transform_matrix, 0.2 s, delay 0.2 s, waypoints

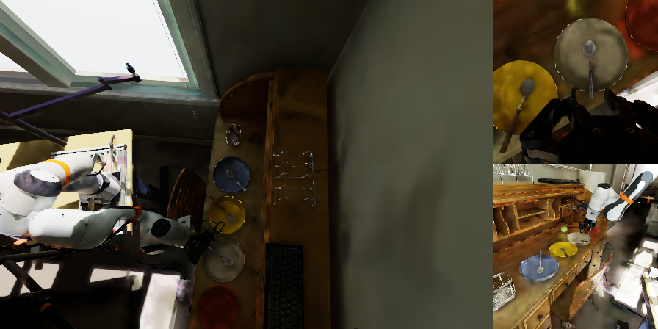R 532 -364 131, 31 -26 -92, -67 -74 -2, 50. Camera 739 -320 1270, 3 28 -96, 99 -13 0
matrix: 0.675 -0.671 0.307 0.532 -0.620 -0.742 -0.257 -0.364 0.400 -0.017 -0.917 0.131; gripper: 0.050

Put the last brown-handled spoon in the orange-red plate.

matrix: 0.683 -0.669 0.293 0.537 -0.614 -0.744 -0.265 -0.299 0.395 0.001 -0.918 0.150
